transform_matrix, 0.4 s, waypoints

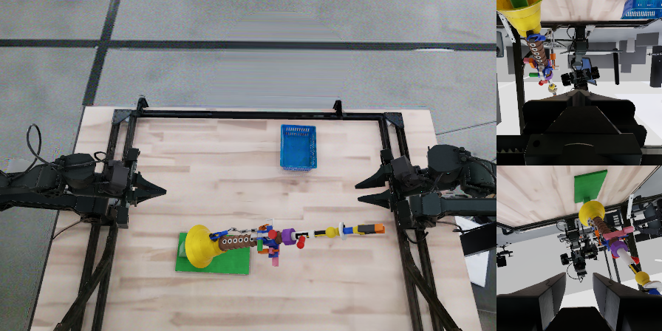R -7 -238 265, -8 94 -33, -97 0 22, 30. L -4 238 249, 0 -97 -23, 100 -1 0, 0. Camera -296 25 1045, 42 0 -91, 1 -100 0
right matrix: -0.209 -0.975 -0.081 -0.007 -0.344 -0.004 0.939 -0.238 -0.916 0.224 -0.334 0.265; gripper: 0.030
left matrix: 0.006 1.000 -0.004 -0.004 0.234 -0.005 -0.972 0.238 -0.972 0.004 -0.234 0.249; gripper: 0.000

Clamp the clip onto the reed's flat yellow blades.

right matrix: -0.101 -0.994 -0.032 -0.002 -0.286 -0.002 0.958 -0.236 -0.953 0.106 -0.284 0.257; gripper: 0.031
left matrix: 0.006 1.000 -0.004 -0.004 0.235 -0.005 -0.972 0.238 -0.972 0.004 -0.235 0.249
